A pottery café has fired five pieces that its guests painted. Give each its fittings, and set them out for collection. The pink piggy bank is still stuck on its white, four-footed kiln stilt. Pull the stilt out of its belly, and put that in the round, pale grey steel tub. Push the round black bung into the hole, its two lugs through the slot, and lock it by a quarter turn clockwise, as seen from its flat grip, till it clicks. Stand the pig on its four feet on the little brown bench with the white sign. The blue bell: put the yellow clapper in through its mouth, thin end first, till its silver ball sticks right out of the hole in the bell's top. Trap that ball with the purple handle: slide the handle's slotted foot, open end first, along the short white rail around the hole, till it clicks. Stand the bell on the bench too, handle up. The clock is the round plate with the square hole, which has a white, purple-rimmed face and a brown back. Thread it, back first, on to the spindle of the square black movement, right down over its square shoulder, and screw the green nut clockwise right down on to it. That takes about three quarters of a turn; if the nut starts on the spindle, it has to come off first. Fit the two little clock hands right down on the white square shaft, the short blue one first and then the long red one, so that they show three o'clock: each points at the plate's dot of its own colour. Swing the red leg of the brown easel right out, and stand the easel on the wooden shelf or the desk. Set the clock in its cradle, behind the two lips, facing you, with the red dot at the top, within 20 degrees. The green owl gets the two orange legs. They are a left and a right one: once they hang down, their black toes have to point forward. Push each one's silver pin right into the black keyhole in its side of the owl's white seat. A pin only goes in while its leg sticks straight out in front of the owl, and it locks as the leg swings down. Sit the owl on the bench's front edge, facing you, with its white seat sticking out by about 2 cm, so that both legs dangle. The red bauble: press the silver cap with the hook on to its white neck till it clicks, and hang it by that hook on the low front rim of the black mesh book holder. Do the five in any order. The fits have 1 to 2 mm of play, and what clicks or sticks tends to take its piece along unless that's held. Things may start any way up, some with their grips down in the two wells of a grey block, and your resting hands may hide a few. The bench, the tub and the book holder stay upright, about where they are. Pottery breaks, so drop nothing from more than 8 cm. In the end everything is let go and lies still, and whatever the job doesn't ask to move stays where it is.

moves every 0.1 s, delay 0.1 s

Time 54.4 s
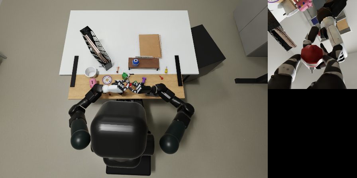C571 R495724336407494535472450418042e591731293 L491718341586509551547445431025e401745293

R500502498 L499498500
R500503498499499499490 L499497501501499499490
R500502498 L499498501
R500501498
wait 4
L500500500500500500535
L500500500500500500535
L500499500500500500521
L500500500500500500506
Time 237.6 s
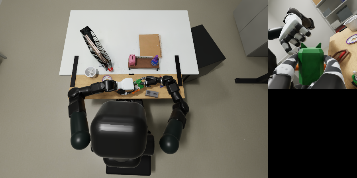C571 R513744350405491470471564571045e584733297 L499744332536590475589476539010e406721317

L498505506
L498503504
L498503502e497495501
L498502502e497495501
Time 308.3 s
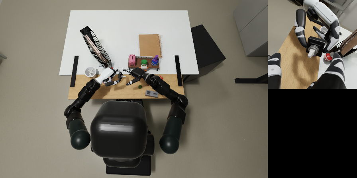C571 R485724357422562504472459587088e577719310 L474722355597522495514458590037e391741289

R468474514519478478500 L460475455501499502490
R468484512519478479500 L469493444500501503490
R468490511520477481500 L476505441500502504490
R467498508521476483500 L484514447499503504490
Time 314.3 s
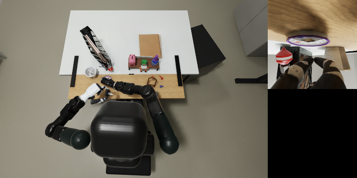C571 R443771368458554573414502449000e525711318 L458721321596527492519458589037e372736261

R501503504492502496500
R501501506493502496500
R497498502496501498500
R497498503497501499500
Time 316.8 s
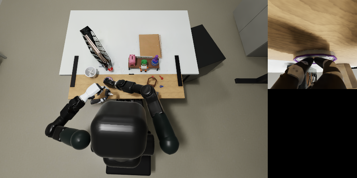C571 R452778364465569563412499452000e529710319 L458721321596527492519458589037e372736261

R537503496
R537504496
R536504494
R534504493
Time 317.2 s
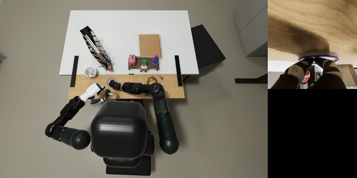C571 R461778361465569564412500452000e541709322 L458721321596527492519458589037e372736261

R531504495
R526504496
R523505497
R519504498
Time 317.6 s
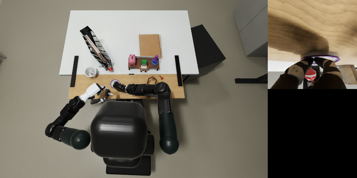C571 R470777357465569564412499452000e550708322 L458721321596527492519458589037e372736261

R517504498
R513505499
R512505499
R513504498
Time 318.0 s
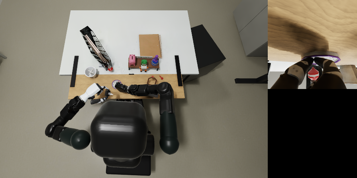C571 R473777356465569564412499453000e553707322 L458721321596527492519458589037e372736261

R514504498
R513504498
R510505499
R507504500
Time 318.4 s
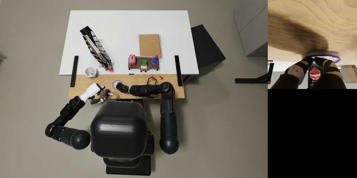C571 R475777355465569564412500453000e555707322 L458721321596527492519458589037e372736261

R506504501
R506504501e505504498
R500500500500500500500
R500500500
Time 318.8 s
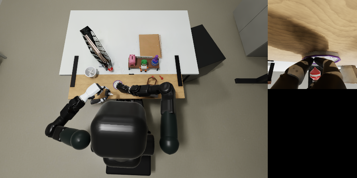C571 R475777355466569564412500453000e556707322 L458721321596527492519458589037e372736261

hold
hold
hold
hold
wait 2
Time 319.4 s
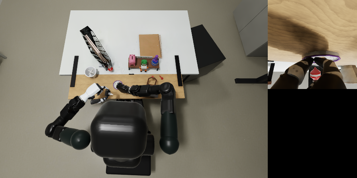C571 R475777355466569564412499453000e556707322 L458721321596527492519458589037e372736261

R499486502498504500540
R497471505496508500540
R493474511491516499540
R489480518489524500540
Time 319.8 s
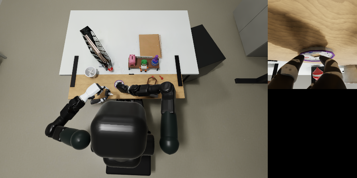C571 R477773356475576560406497466042e554706323 L458721321596527492519458589037e372736261

R485487516487526500540
R481490510486525501532
R481490512486525501518
R482490512486526501507
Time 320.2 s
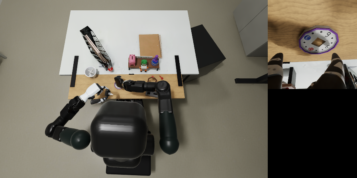C571 R474770362498588548400494506088e545704323 L458721321596527492519458589037e372736261

R483490511487524500500
R482491509488522500500
R483491508491518501500
R484492506493514501500
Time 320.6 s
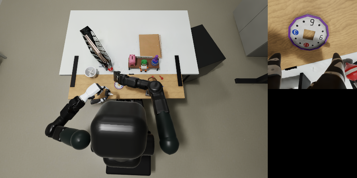C571 R471768367511595530408498539088e534704323 L458721321596527492519458589037e372736261

R488493504495510501500
R490494503497507500500
R493495501498503500500
R494495500
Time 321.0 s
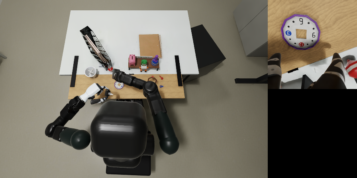C571 R469768368514596523412501548088e528703322 L458721321596527492519458589037e372736261

R495495500
R497495501
R497496501
R498497501
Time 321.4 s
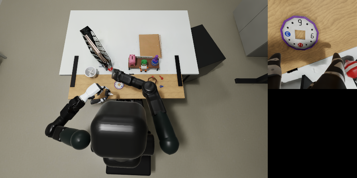C571 R468767368514596523412501548088e526703321 L458721321596527492519458589037e372736261

R498498500
hold
hold
hold
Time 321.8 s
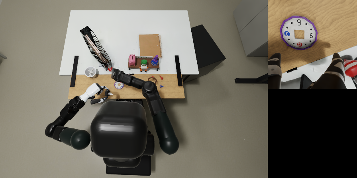C571 R468766368513596523412501548088e527703321 L458721321596527492519458589037e372736261

hold
R504506492500502500500
R508512485501504500500
R509514482
R509517486499502500500
R509515492
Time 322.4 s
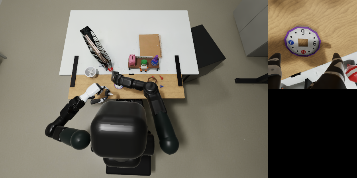C571 R468769362513596523415499552088e529705321 L458721321596527492519458589037e372736261

R507513494
R505511494500501500500
R505510496
R504510498
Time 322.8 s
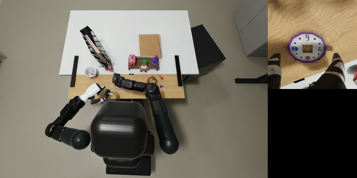C571 R470772360513597522415499553088e531708321 L458721321596527492519458589037e372736261

R502510500
R500510501
R499507501
R499504500
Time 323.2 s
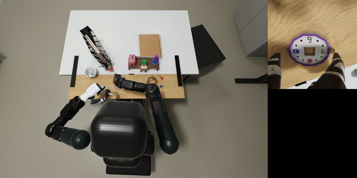C571 R471775360514597522416500554088e531710320 L458721321596527492519458589037e372736261

R499502499
R499502500
R500502500
hold
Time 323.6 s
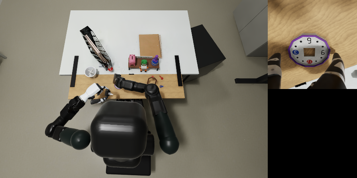C571 R471776360514596522416500554088e531710320 L458721321596527492519458589037e372736261

hold
hold
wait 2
R500502501
R500505501
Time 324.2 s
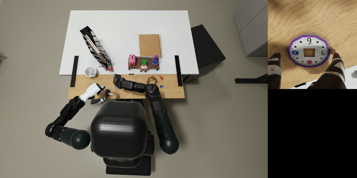C571 R471776360514596523416499554088e531711320 L458721321596527492519458589037e372736261

R500506500
R500506498
R500506498
R500506499
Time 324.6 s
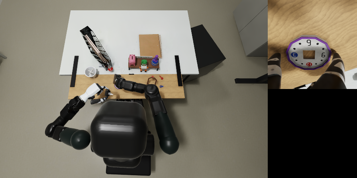C571 R471778360514596523416499554088e531711320 L458721321596527492519458589037e372736261

R500504500
R500500500
hold
R500500500
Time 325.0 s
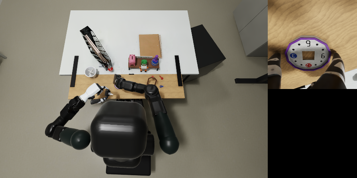C571 R471778361513596523416499554088e531712320 L458721321596527492519458589037e372736261

R501500500
R501500500500500500460
R500500500500500500460
R500501500500500500460
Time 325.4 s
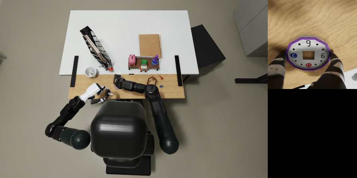C571 R470778361513596523415499553076e531712320 L458721321596527492519458589037e372736261

R501501499500500500460
R501501500500501500460
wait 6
R502497499
R503493500
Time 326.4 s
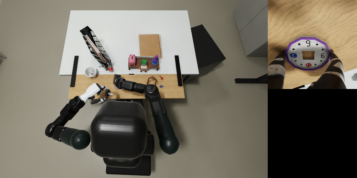C571 R470778361513596523415499553076e531711320 L458721321596527492519458589037e372736261

R503487500
R501483501
R501479503
R500477503
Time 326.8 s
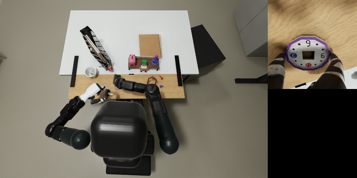C571 R471775360514596523415500553076e532710320 L458721321596527492519458589037e372736261

R500484502
R500491502
R501496501
R501497500
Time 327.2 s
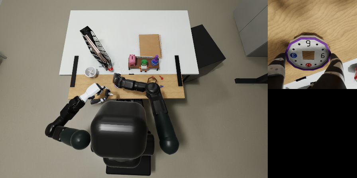C571 R471771360514596523415499553076e532707321 L458721321596527492519458589037e372736261

R500497500
R500498500
hold
hold
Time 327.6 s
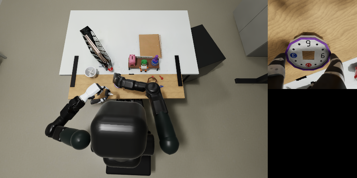C571 R471771360514596523416499554076e533707321 L458721321596527492519458589037e372736260

hold
L490491486507504500490
L480481473513508500490
L471478463515509501490
L468477458516510502490
L483490464509515499490
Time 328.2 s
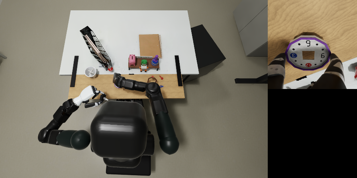C571 R471771360514596523416499554076e533707322 L449711307595528484531438572037e364725254

L499502472501520497490
R515493487497499503490 L518525497489518500490e476398578
R530486474495497506490 L528534515482515501490e498452585
R546479469495496510490 L536542531478510501490
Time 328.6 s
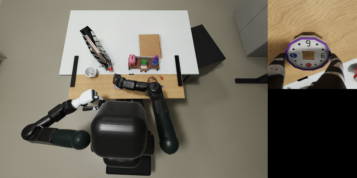C571 R472768355510597521414498551076e538707322 L453713302592522468538439569037e358710259

R556477468494497513490 L545546542476507501490
R558472469495497516490 L549534542481503497490e533525571
R558469472497498518490 L546525537483501496490e533516560
R557464478501499520490e588511466 L542528538484501500490
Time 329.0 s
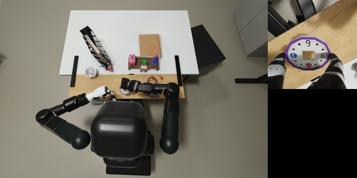C571 R486755340487598515412482544076e566707319 L467729315590510458543464583037e367718281

R557461484504501522490e586512456 L543529538484500499490
R549468495512503522490 L542529535483500498490
R542474504518506520490 L540528534484499497490
R516493511517507513490 L534522530487498498490e540529517
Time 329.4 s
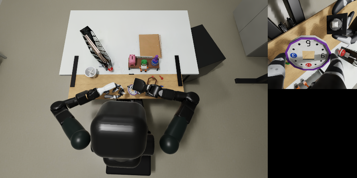C571 R503735336453582533426443535076e593712305 L483743332591498460540488591037e383727295

R493512512512506507490e493539484 L529518525489498498490e535526510
R481520504504501503490e480539493 L520512518491498497490
R480522497 L514512512493498498490
R488515497 L508507505496499499490
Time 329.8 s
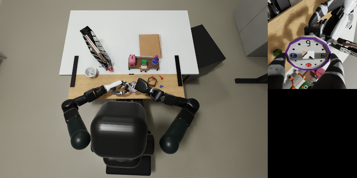C571 R500738340451575544431436532076e595720299 L491749339592492463538499593037e393734299

R494506498 L505502501
R498503499 L502500500
R499502500 L501501500
R499502499 L502501500e502504498
R499502499
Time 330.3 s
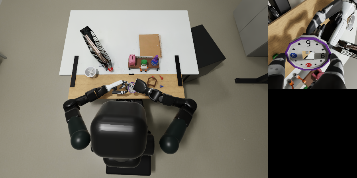C571 R499739340451575544431436533076e593723299 L492750340592491463537500593037e395735299

hold
hold
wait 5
R498501500503501503490
R497503500506501507490
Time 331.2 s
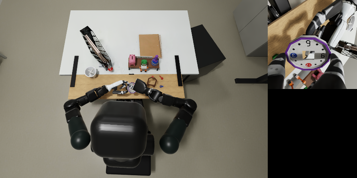C571 R498739340450573546431434530076e593725297 L493749340592491462538500593037e395736299

R496508496505501509490
R498511496504502508490e498530474
R500510496501502505490e497522481
R499509495498501502490
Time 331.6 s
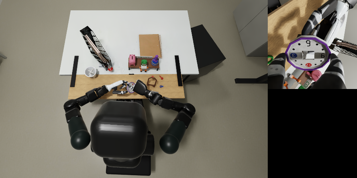C571 R497741340443564553439425525076e593731292 L493749340592491462538500593037e395736299

R500503498
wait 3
R500499502
R500499503499501501490
R500500503
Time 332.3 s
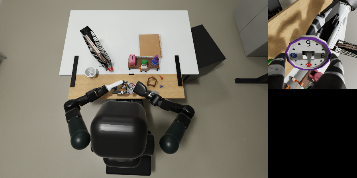C571 R497742339443564552439425526076e592733290 L493749340592491462538500593037e395736299

R499502503
R496503503e493509496
R494503502e491511496
R494505499
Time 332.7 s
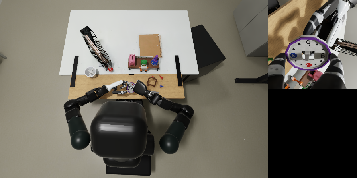C571 R496742342443563553440424526076e591734290 L493750340592491463537500593037e395736299

R494506499
R494506500
R500500500 L500498498
R500500500 L501497497
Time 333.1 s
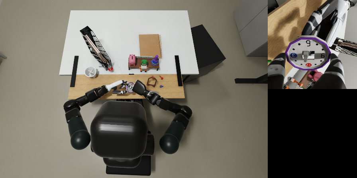C571 R496743342444563553440424527076e589736290 L492751341593492464536502593037e395736299

L502497497
L501498498
L501498499
R501501498506495498490 L501498499
R502501496512490495490 L501498499
R502502495502498498490 L501498499
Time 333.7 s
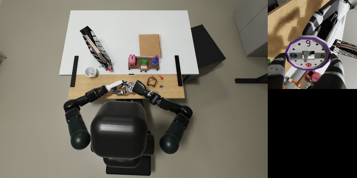C571 R495744340441561553437424517076e590736289 L492750340592491463537501593037e395736299

R503501497491509503490
R500501498486513506490 L498503503
R498501498486513506490 L498504503
R497500499498502501490 L498503503
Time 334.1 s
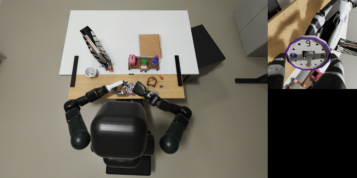C571 R496744340446566552444426536076e589738288 L493750339592491462538500593037e395736299

R496499500509491497490e501501497 L498502502
R499500502512489496490e505498499 L498502501
R500501502509492496490
R500501501501499500490
